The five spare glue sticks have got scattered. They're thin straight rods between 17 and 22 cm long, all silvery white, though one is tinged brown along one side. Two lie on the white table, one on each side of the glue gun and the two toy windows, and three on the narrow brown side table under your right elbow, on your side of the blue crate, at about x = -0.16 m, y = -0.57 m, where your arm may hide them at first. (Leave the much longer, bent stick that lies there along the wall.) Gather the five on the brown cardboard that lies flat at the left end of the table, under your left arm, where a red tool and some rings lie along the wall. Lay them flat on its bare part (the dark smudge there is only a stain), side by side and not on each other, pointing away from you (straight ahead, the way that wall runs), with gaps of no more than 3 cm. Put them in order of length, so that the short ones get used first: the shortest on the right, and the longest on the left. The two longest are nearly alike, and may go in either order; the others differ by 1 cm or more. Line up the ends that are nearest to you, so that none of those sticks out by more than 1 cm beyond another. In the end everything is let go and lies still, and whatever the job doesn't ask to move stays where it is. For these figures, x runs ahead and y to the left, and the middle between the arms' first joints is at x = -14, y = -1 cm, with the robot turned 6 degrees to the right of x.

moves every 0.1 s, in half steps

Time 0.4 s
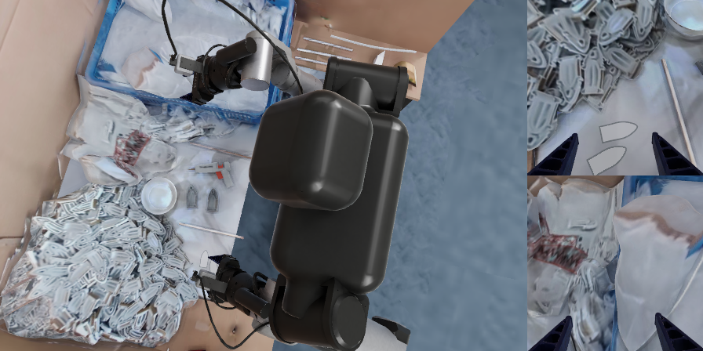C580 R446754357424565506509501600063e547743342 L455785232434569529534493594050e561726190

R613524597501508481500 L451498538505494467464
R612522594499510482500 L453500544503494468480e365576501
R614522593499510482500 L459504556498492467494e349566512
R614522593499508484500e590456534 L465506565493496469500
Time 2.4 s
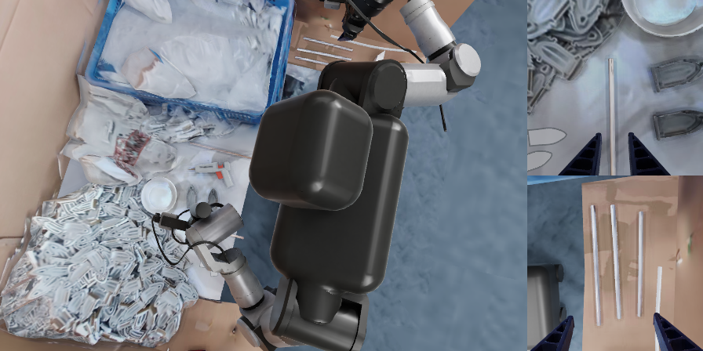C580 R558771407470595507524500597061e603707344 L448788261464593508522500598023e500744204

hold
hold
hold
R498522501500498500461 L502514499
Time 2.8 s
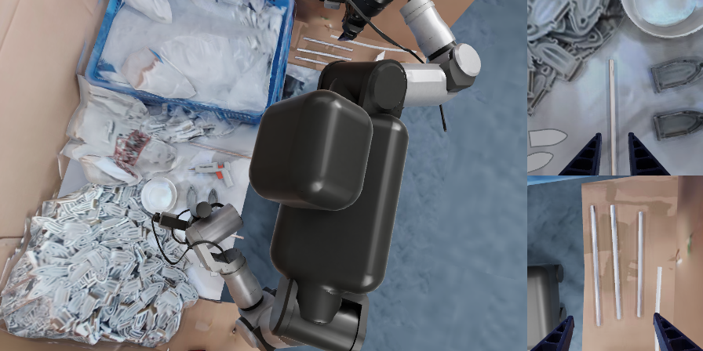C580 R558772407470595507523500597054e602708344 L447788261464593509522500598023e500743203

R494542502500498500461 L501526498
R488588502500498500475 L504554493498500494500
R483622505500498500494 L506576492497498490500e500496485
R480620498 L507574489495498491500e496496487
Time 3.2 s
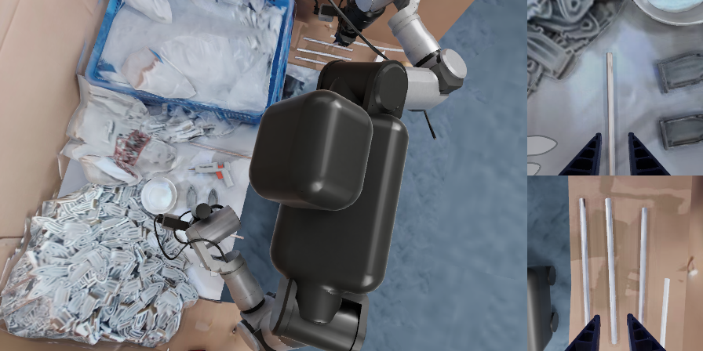C580 R556791408470595508522499598022e598715344 L448799260467594508522499598023e501743201

R483600499496498501500 L504560493496500493500
R489568499e486512510 L501540498
R493542498e497498509 L501524498
R499518498 L504512499
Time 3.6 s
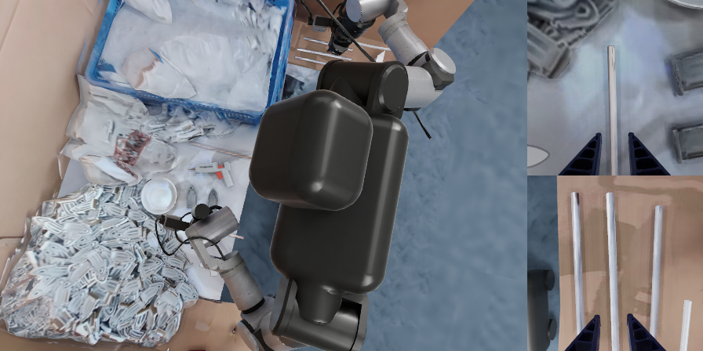C580 R554803408470595507521500598022e595718345 L448806260469595507522500598023e501743201

R501506498 L503506497
hold
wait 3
R500514500 L501514498
R502530501 L501526498
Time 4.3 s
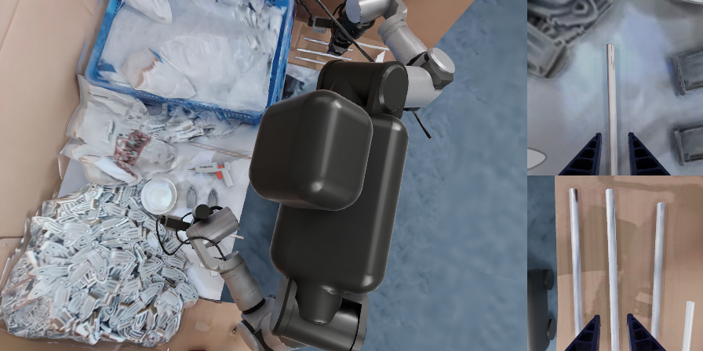C580 R554805409470595507521500598022e595718346 L448809260469595507522500598023e501743201

R502536499 L501532496
R502536499500498500500e497498511 L501532498
R499528498e502490512 L502524499
R505520496 L502516499
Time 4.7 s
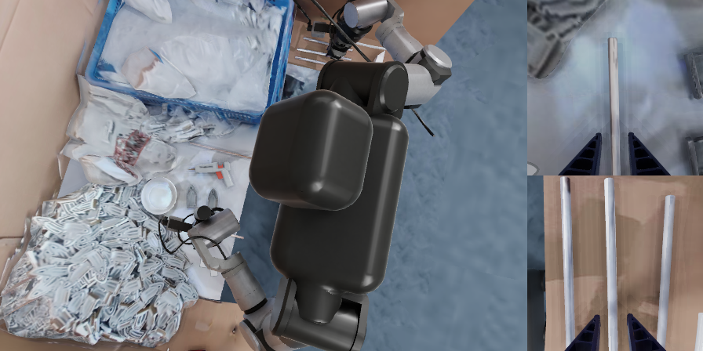C580 R554812409469595507520500598022e594719347 L448814259469595507522500598023e502743201

R503512497 L500510500
R500508500 L500508500
R500504500e505488509 Le490496495
Re507488508 Le490496495
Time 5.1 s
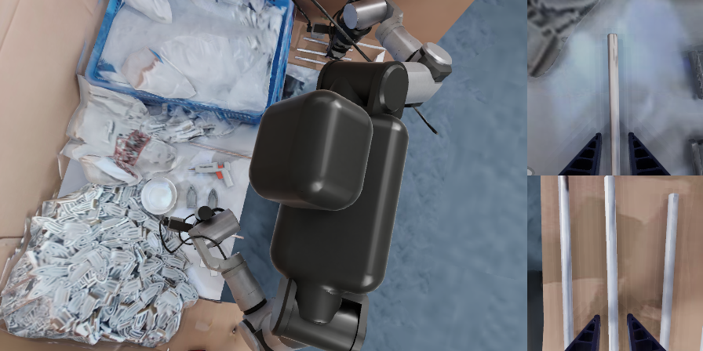C580 R554813409469595507520500598022e594718348 L448816259470595507521500598023e502743201

R504502499
hold
hold
R499500498500502500478 L499498502500500500477
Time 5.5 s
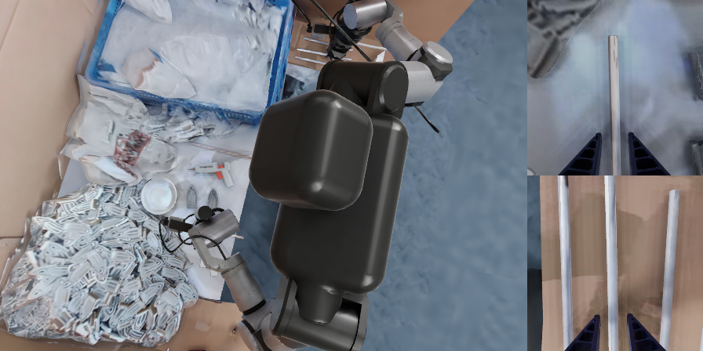C580 R554813409470595506520500598016e594718349 L448815259469595507522500598016e501743200

R500500500500502500478 L500498500500500500477
R500500500500500500492 L502500499500500500491
R500500500500500500495e504490505 L502500499500500500494
R500500500500500500495e504492505 L502500499499500498494
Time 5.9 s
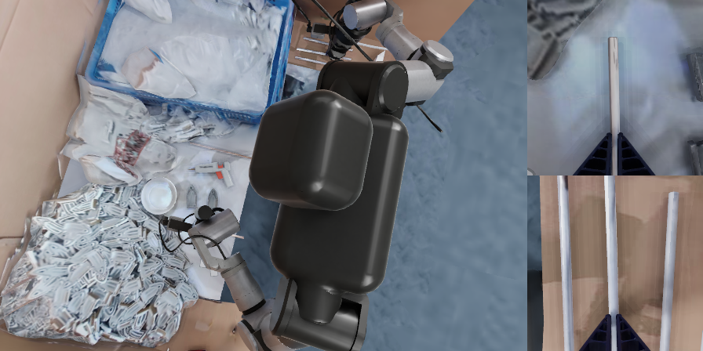C580 R554813409469595507520500598006e594717349 L448815259470595507522500598007e501743200

R504500499499500498495 L500500500500500500494
hold
hold
hold
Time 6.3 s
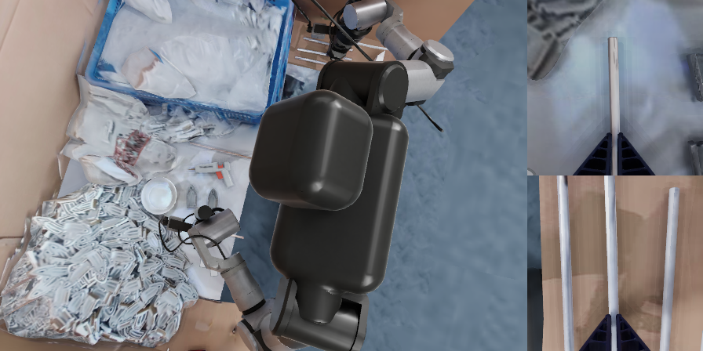C580 R554813409470595506520500598006e595716349 L448815259469595507522500598007e501743200

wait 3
R501478496 L502486493
R502454493 L503470489
R502410480498500501495 L504444472504498499494
R502376464494500502495 L506424458510496497494
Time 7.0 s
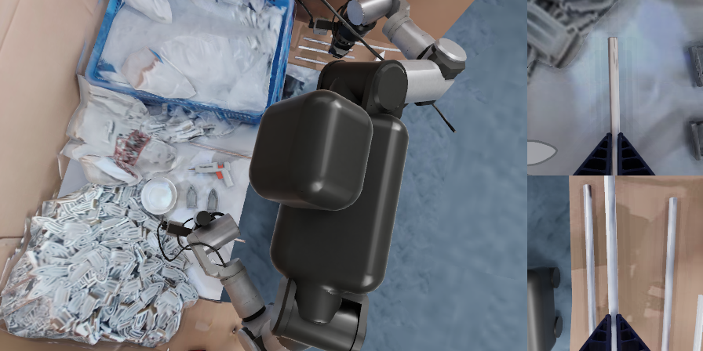C580 R554800404469595504522503598006e600710347 L450807255471595508521498598007e502741194

R498372444487500504495 L513432438518494499494
R493380427480500504495 L519446425528492496494
R476396413475500506495 L526460413531488493494
R461408405471502507495 L521464410532486496494
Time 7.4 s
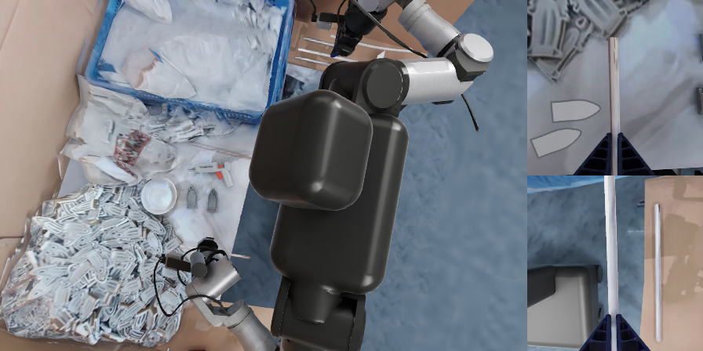C580 R550776387465593488523521595006e606699344 L454797240474593527514476596007e514733175

R437430402465500509495 L523476403526488496494
R419448405463498509495 L522482399518490497494
R401464409463498509495 L519492398506492498494
R395474408463498509495 L517502397496494501494
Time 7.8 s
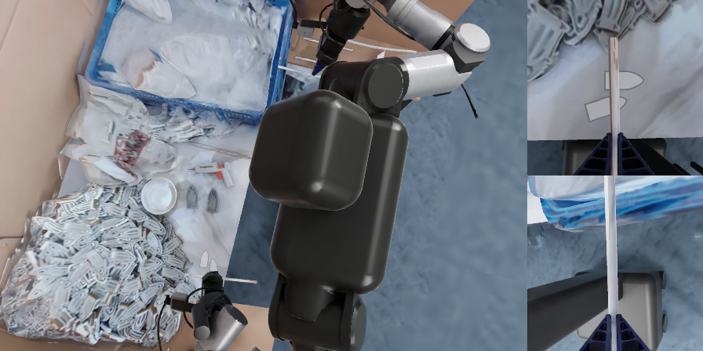C580 R532766367459584463522548585006e603699350 L459793220473590535509466594007e528718161

R393476407463498509495 L516512399486498502494
R393478407463498509495 L515518397478502503494
R393482407466496510495 L512524402470504505494
R392484405467498510495 L510530401464506505494e521492500
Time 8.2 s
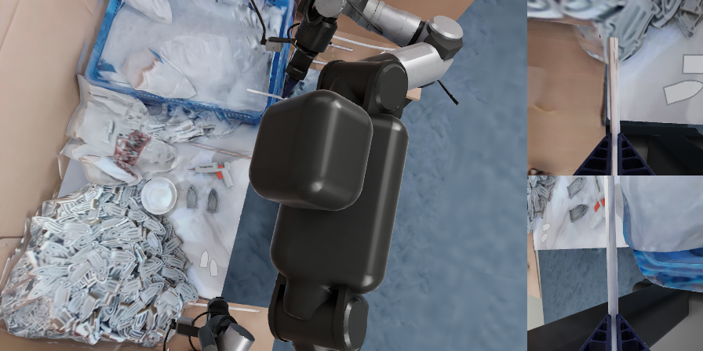C580 R510762348454568443518570569006e594709358 L461798199471594519512484598007e534711157

R393488403467498510495 L512534409464506505494
R395492400469498509495e430574511 L512536409464506505494
R395494402471498507495e425578500 L512546429473504502494
R393494401471498509495 L507554448484502501494
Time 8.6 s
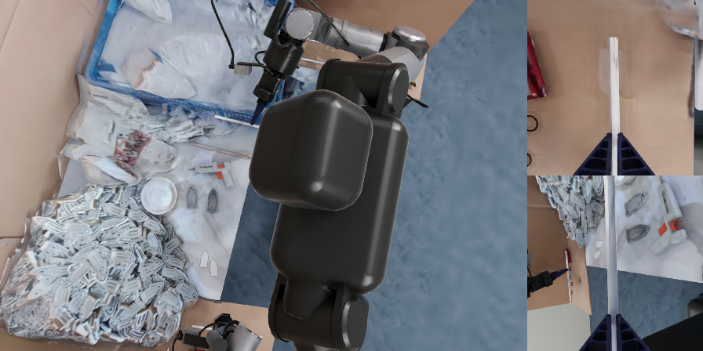C580 R487760327451551429513584552006e580723360 L463806182468595498516507599007e537712159

R393496401473498508495 L503548470492502500494
R397496400473498508495 L501538481
R409494413475498508495 L497528490
R424496427478500504495 L498520492
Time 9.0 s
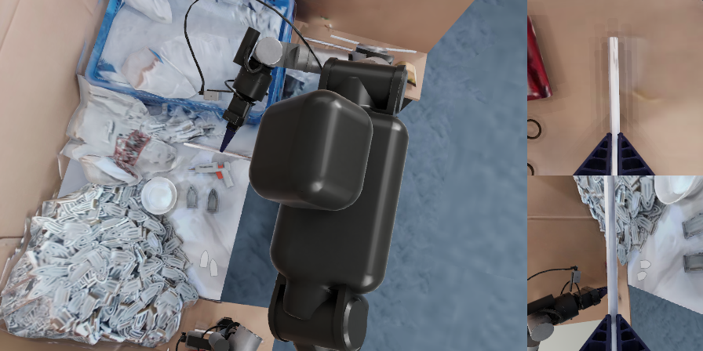C580 R467759308449535421508593535006e564734357 L464813178468595496516509598007e537714160

R448500453486500502495 L497512497
R470500469492500502495 L498508499
R484500488 L498504501
R494500495
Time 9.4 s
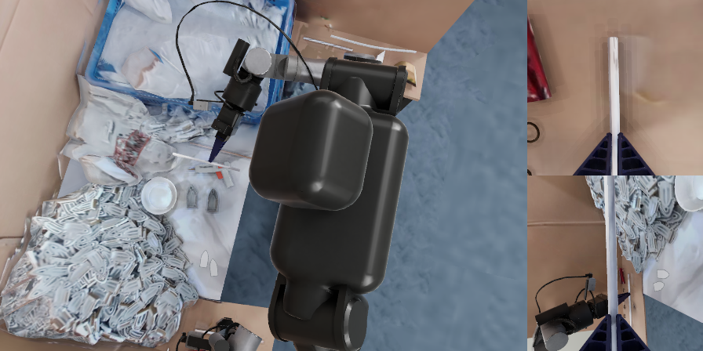C580 R462759303449530420508595530006e559738354 L463814178468595496516509598007e537715160

hold
hold
L498500501500500500514
L498500501500500500507
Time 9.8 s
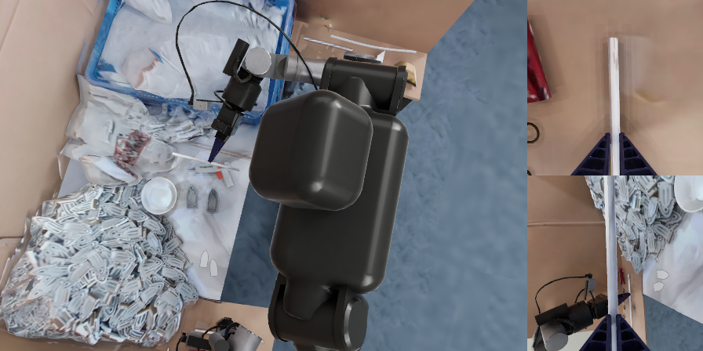C580 R462759303449530420507595531006e559738354 L463814178468595496516509598012e537715161

hold
hold
hold
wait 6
L501478502
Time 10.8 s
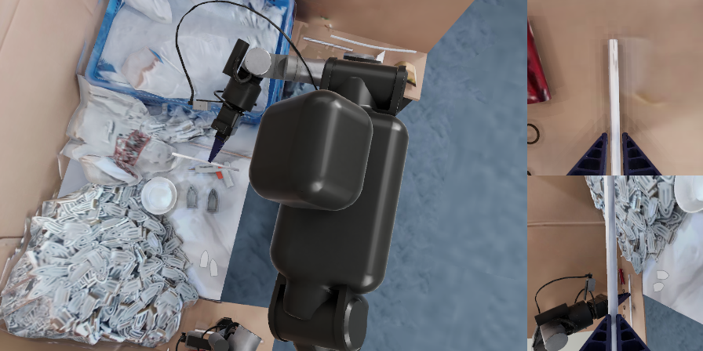C580 R461759303449530420507595531006e558738354 L463814178468595496516509598014e537715160

L501456504
L499434546513500500500
L502426591525498499500
L502436618531500499500
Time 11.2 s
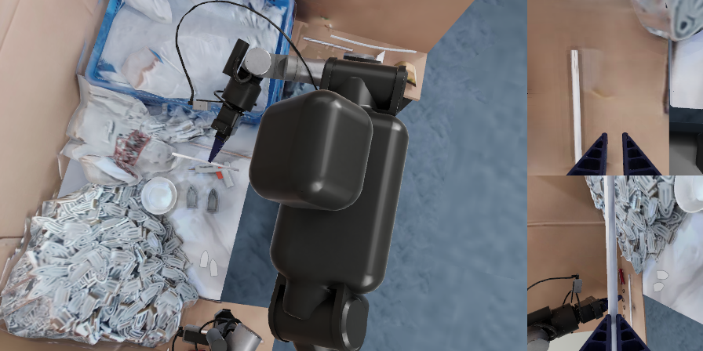C580 R461759303449530420507595531006e558738354 L464802191470595508515497599014e537711158

L505448628533500498500
L503452633535498498500
L504454637537500497500
L501452635539500497500
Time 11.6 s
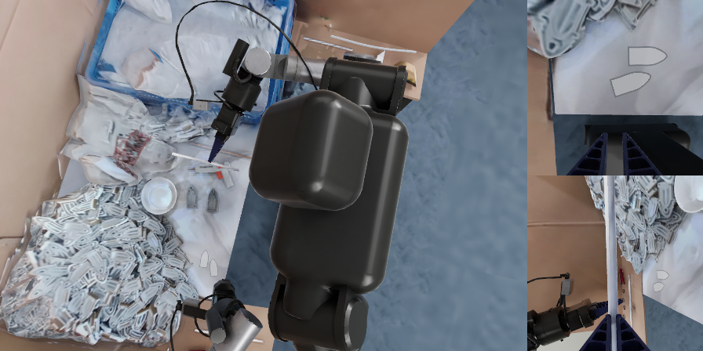C580 R461759303449530420507595531006e558738354 L466792219472591532514471595014e535716161

L499450634539500497500
L492448632539502497500
L490448633540504494500
L486446632542504494500
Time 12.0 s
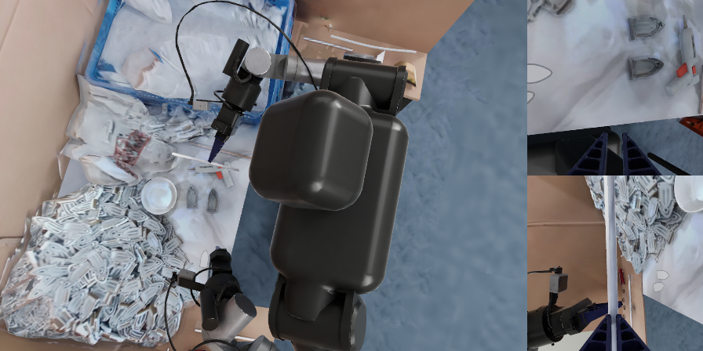C580 R461759303449530420507595531006e558738354 L465781248477578558513444581014e529725166

L482444629544504493500
L477444626543504491500
L473444625543504491500
L471442626545506491500
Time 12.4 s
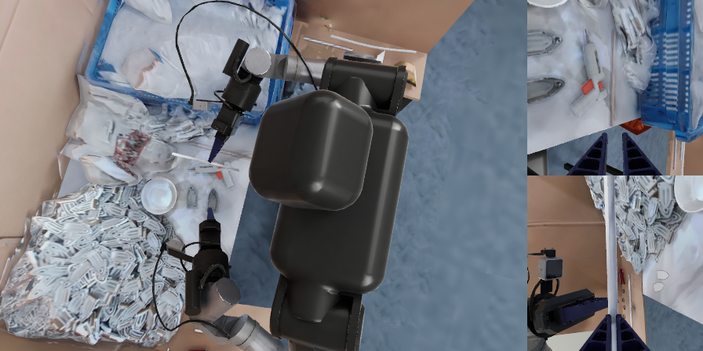C580 R461759303449530420507595531006e558738354 L460769275484556581511419558014e520734177

L471442624545506491500
L473450604539506492500
L479458588533504492500
L482474558521502494500
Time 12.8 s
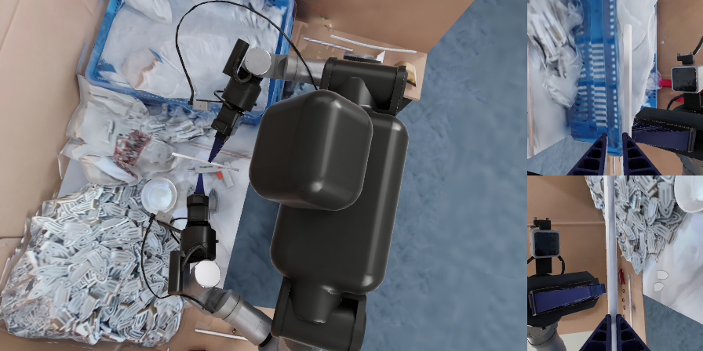C580 R461759303449530420507595531006e558738354 L456758296490533594508406534014e512741189

L490484536511502497500
L494496514
L497498505
hold
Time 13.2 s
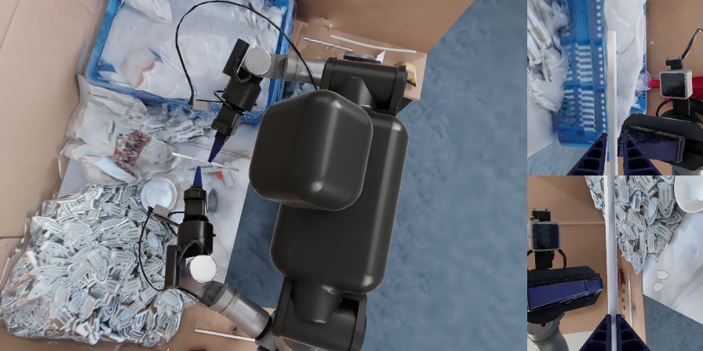C580 R461759303449530420507595531006e558738354 L455757299491530595507405530014e510742192

hold
L498502509500500500512
L496506516500500500512
L495510526500500500507
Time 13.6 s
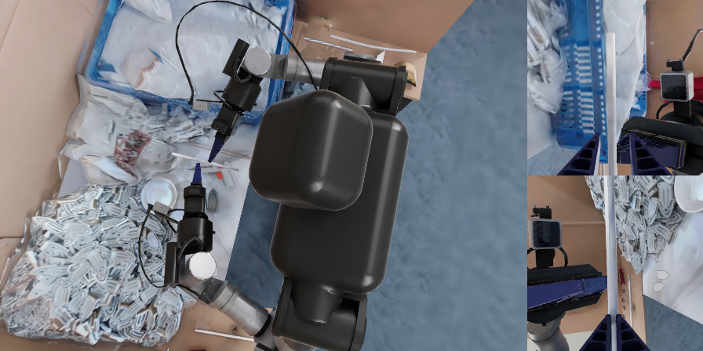C580 R461759303449530420507595531006e558738354 L454758301491530595507405530025e509743194

L493512533
L497508526
L498504515
L498502507
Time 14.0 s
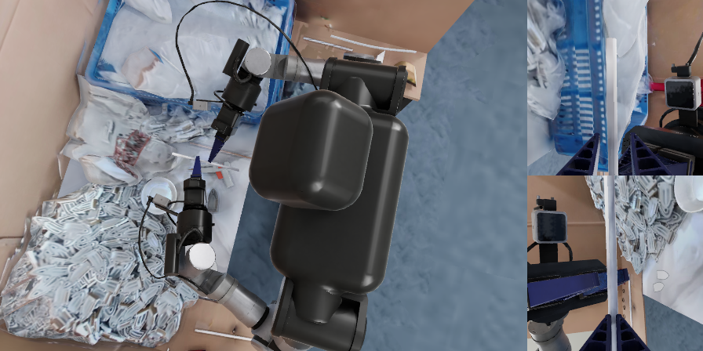C580 R461759303449530420507595531006e558738354 L454760306491530595507405530025e507744197

hold
hold
hold
L500500500500498500475
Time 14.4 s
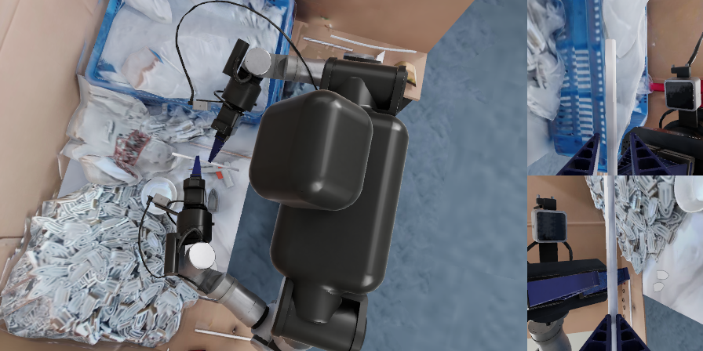C580 R461759303449530420507595531006e558738354 L454760306491530595507405530019e507744197

L500500500500500500475
L502500499502500499488
L502498501502500499494
L502498501500500500494
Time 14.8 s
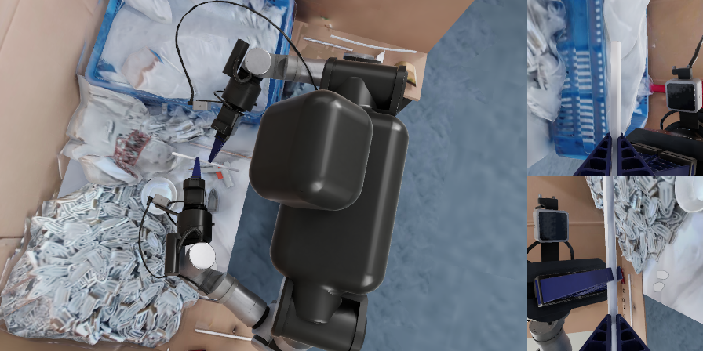C580 R461759303449530420507595530006e558738354 L453760306491530595507405530006e508744197

L501498502500500500494
hold
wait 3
R500500500500500500516
R500500500500500500516 L502498499
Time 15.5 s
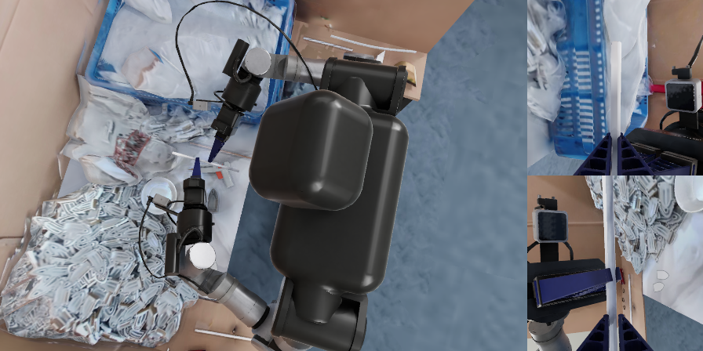C580 R461759303449530420507595531014e559737354 L454759306491529595507405530006e508743197

R512494517500500500512 L502494480
R525486534 L500496458
R556490569510500497500 L503506422489498503494
R582496590519500494500 L509518393480498504494
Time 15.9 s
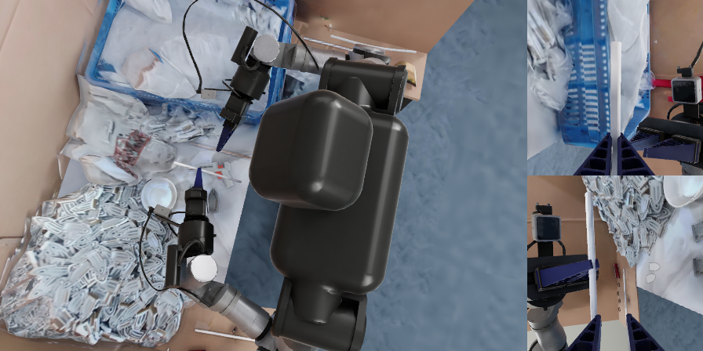C580 R470758313449534421509593535021e565733357 L456759296491533594508406534006e511741190

R594506597527500494500 L512536381473496506494
R599514593531500493500 L513548385467496508494
R602516590531500493500 L516552388464496507494
R602516590531500493500 L516552388464496507494
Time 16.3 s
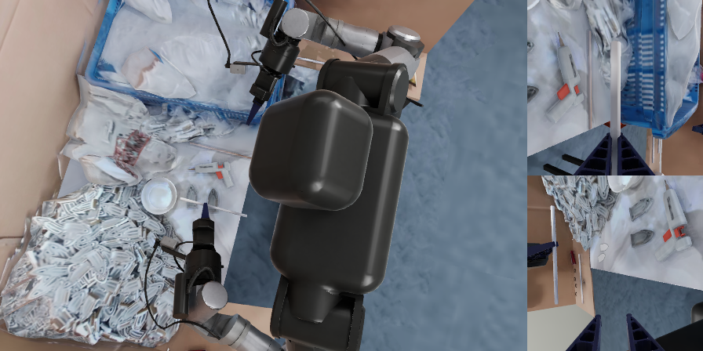C580 R490761332451553431513583555021e581721361 L459768273487553584511417554006e518734175

R602518590533500492500 L516552388464496507494
R601518591535500491500e561454480 L516552387464496507494
R602520590536500489500e556458471 L518552386464496507494
R600520589539502490500 L518552386464496507494
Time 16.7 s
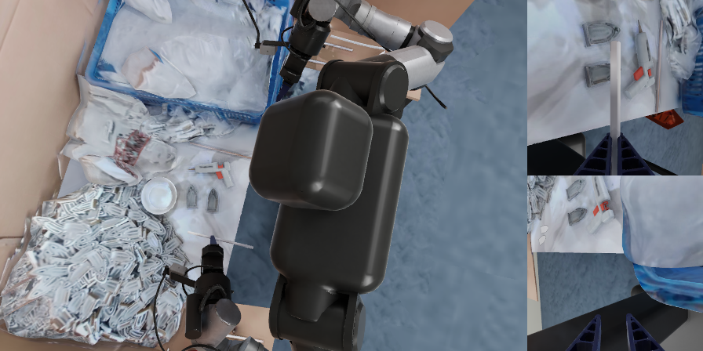C580 R511766352456573448517564575021e594711357 L463779250482571568513434574006e526725166

R602524588543502489500 L516552387464498507494
R603526586545500489500 L516552387462498507494
R601530586545500489500 L516550387462498507494
R599532585545502489500 L518550386462498507494
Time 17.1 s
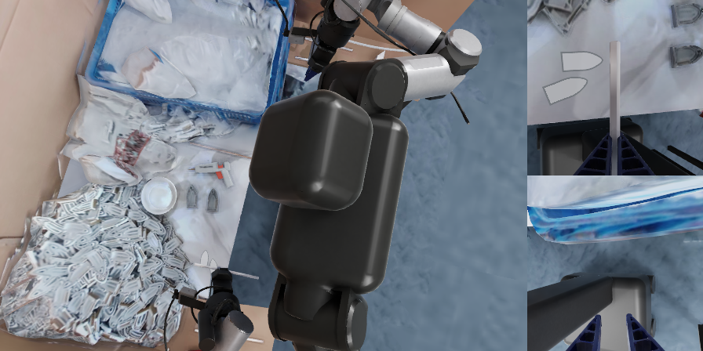C580 R533772371462589475521534592021e603703347 L466790227477586546515456589006e534717161

R589546586543502489500 L516550387461498508494
R579558587539500490500 L516550388462498507494
R560578580529500491500 L516550388462498505494
R546592576521500494500 L518552386460498506494
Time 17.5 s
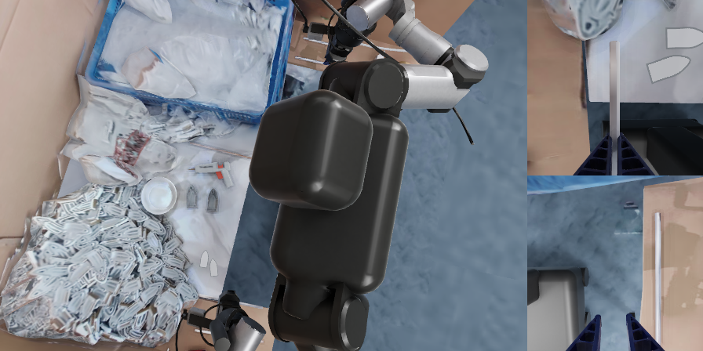C580 R548786390469595501522506597021e605705340 L469800204471594520516484597006e541713160

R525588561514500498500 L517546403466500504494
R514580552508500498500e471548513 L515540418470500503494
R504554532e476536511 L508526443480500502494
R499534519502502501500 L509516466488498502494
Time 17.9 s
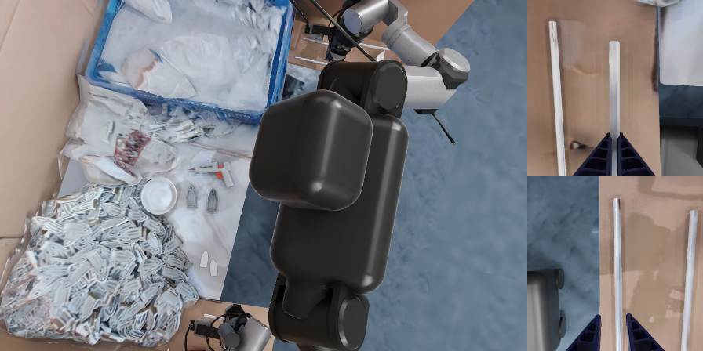C580 R551800400470595507521500598021e600712342 L471807190469595503516502599006e544713162

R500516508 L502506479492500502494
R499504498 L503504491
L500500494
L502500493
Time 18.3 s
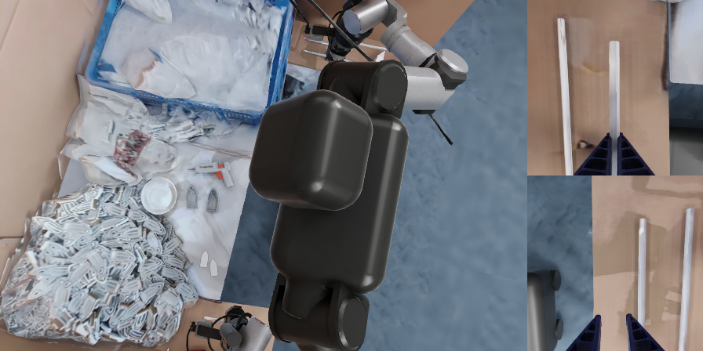C580 R551801401470595508522499598021e600713342 L471807189468595502516503599006e545713163

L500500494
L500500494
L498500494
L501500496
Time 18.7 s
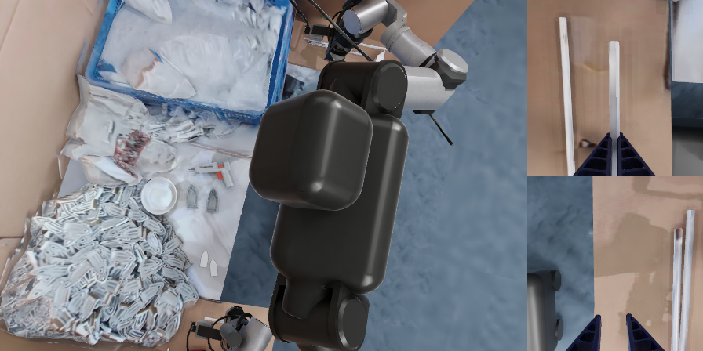C580 R551801401470595507522499598021e600713342 L471807188469595501516504599006e545713162

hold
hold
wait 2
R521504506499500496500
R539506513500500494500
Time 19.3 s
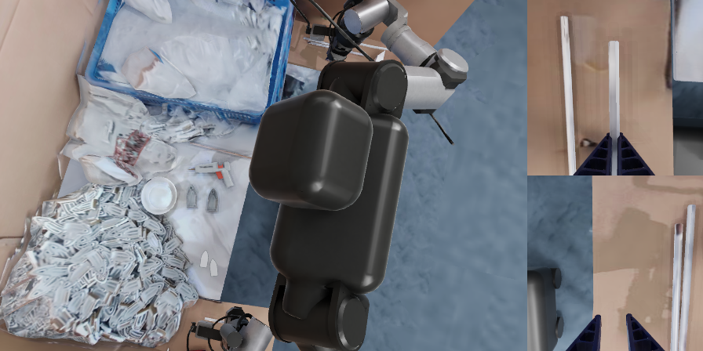C580 R553802401471595507521500598021e600713342 L471807188469595501516504599006e545713162

R580510528503504489500
R610514538506506484500
R609512536506506484500
R591510531504504486500
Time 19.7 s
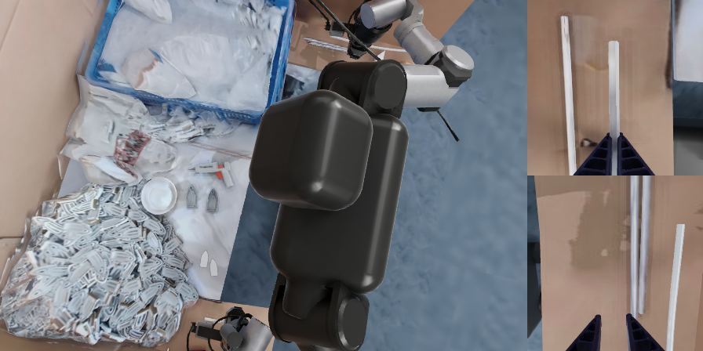C580 R573804407481598510523494597021e602710343 L471807188469595501516504599006e545713162

R559508522502504491500e506476521
R538504514500502494500e506474519
R520504504
R507502502
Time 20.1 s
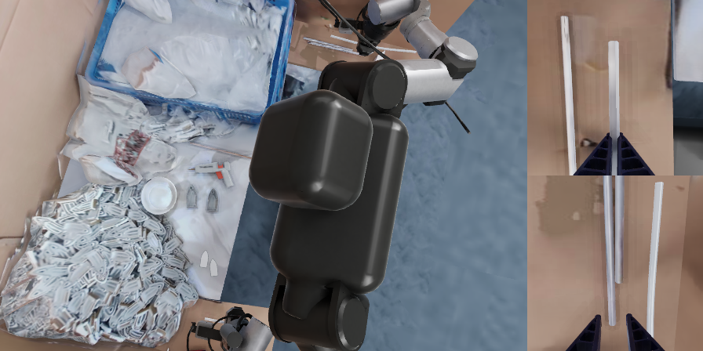C580 R580805410485598511524493597021e602707345 L471807188469595501516504599006e545713162

hold
hold
R500514500 L498512501
R500526500 L496524499
R499532498 L499528502
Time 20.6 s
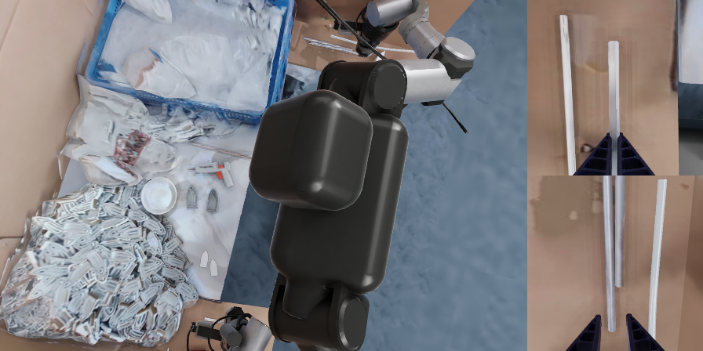C580 R580808410485598511524493597021e602708346 L471810187468595501517505599006e545714163

R499530498 L499528502
R499524498e498492513 L499522504
R500518500e501486516 L499516504
R506510498 L499512504
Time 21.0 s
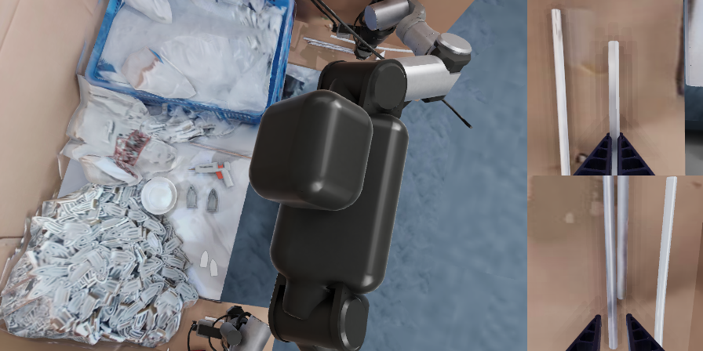C580 R580813410485598511524493597021e601708348 L471814187468595501516505599006e544716164

R503508497 L501508504
L501504504
Re502492506
Re502492506
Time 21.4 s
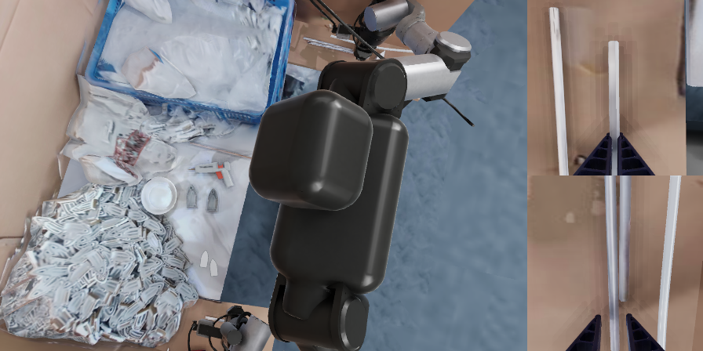C580 R580813410485598511524493597021e601707349 L471815187468595501516504599006e544717165

hold
hold
hold
hold
R500500500500500500479 L498500501500498500514
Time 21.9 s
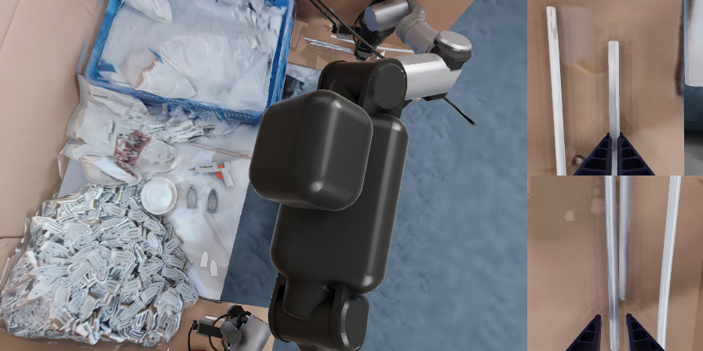C580 R580813410485598511524493597015e601707349 L471815188468595501516504599008e544717165

R500500500500500500479 L498500501500498500507
R500500500500500500492
hold
hold
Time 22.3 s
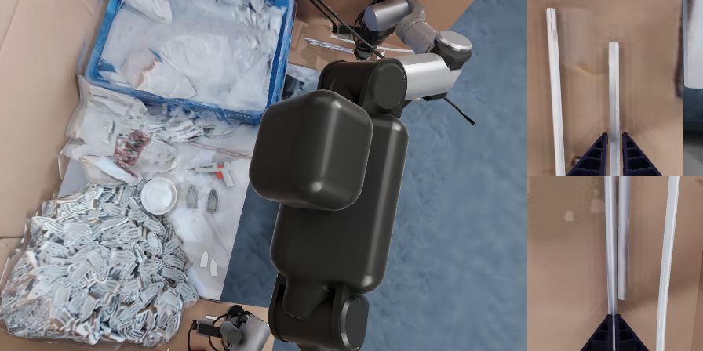C580 R580813410485598511524493597004e601707349 L471815188468595501516504599013e544717165

hold
R500500500500500500515
R500500500500500500515
R500500500500500500511
hold
